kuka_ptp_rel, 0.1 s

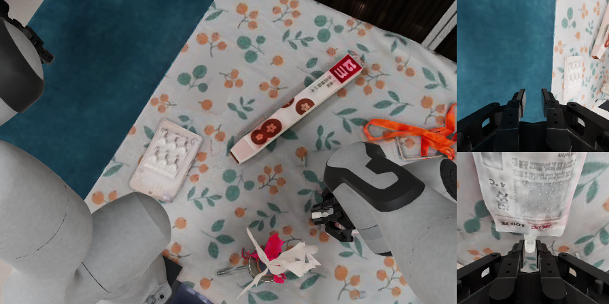R joints 29 5 -1 -156 55 145 -10, 288 -31 50, -25 39 -89, -84 -54 0, 14. L joints 66 16 -5 -118 -17 103 22, 276 609 155, 3 -58 -82, 4 -81 58, 22. Camera 55 52 1091, 24 13 -96, 49 -87 0

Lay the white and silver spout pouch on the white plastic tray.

R: PTP_REL {A1 0.37, A2 -0.17, A3 1.29, A4 1.44, A5 -2.21, A6 -1.34, A7 1.11}
R: GRIP(0.0)
L: GRIP(21.9)
